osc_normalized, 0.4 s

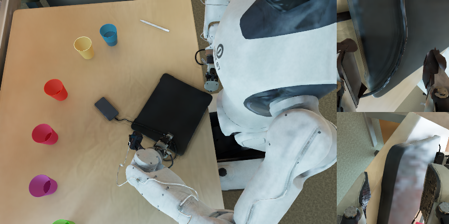R 58 -116 24, 15 88 -45, 8 44 89, 51. L 275 108 38, -36 -50 -79, -45 -64 62, 60. Camera 291 335 993, -3 -35 -94, -100 10 0

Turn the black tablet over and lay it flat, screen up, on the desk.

[0.013, 0.123, -0.034, 0.000, 0.000, 0.000, 0.17, -0.001, -0.001, 0.000, -0.002, -0.001, 0.002, 0.03]
